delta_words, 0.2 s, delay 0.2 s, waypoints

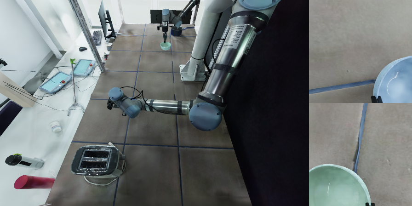R 130 821 1511, 3 97 -24, -11 24 96, 2. L -212 824 502, 1 97 24, 6 -24 97, 2. Camera 922, 0 82 57, 100 0 0

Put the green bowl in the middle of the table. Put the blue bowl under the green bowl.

R left 8 up 17 near 20 tipaway 0 close 2 L right 9 up 12 away 19 tipaway 0 close 2
